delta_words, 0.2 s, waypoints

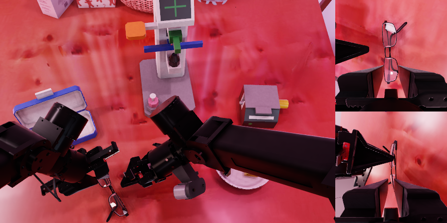R -84 640 189, -75 61 -26, 48 77 42, 11. L -141 656 202, 36 93 8, -86 36 -37, 28. Camera 711, 0 88 48, 100 0 0

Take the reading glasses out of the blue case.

R tipaway 0 close 1 L right 6 up 1 near 2 cw 3 close 28
